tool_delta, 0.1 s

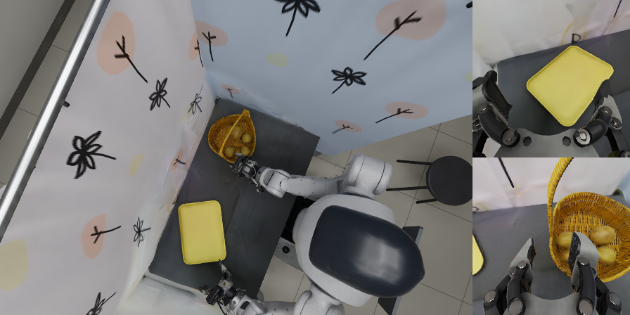R -6 1196 114, -77 47 43, 48 0 88, 49. L -115 1162 -367, -75 29 59, 62 1 78, 121. Camera 1371, 0 99 11, 100 0 0

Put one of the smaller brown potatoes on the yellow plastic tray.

R497495512499500501499
